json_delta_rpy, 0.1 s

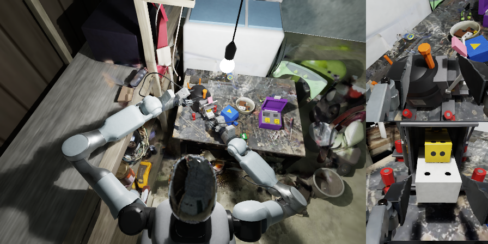R 627 -120 90, 86 42 -28, 44 -90 0, 54. L 635 -16 283, 59 -69 -41, -80 -52 -28, 50. Camera -97 19 1188, 52 2 -85, 3 -100 -1

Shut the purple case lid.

{"right": {"position": {"x": -12.2, "y": -5.5, "z": 3.4}, "grip": 0.60}}
